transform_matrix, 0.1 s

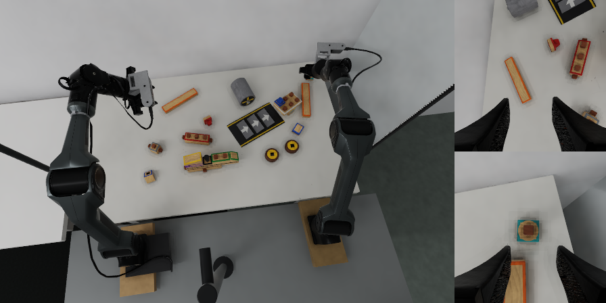R 590 -408 57, 43 -13 -89, -20 -98 4, 53. L 444 210 225, 30 -46 -83, -95 -9 -29, 49. Camera -46 -5 908, 37 -2 -93, -9 -100 -2
right matrix: 0.880 -0.199 0.430 0.590 -0.160 -0.979 -0.126 -0.408 0.447 0.042 -0.894 0.057; gripper: 0.053
left matrix: -0.055 -0.952 0.300 0.444 -0.882 -0.094 -0.462 0.210 0.468 -0.290 -0.835 0.225; gripper: 0.049

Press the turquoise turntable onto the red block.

right matrix: 0.847 -0.210 0.488 0.601 -0.184 -0.978 -0.102 -0.404 0.498 -0.003 -0.867 0.071; gripper: 0.052
left matrix: -0.057 -0.940 0.336 0.450 -0.881 -0.110 -0.459 0.210 0.469 -0.323 -0.822 0.231
